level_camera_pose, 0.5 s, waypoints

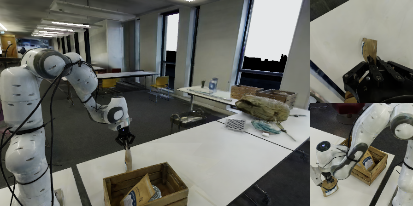R -158 582 942, 14 99 1, 98 -14 16, 11. Camera 724, 1 28 96, 100 -3 0
R460646486514599501598486516011

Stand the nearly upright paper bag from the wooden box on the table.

R462648486514599502598486515000
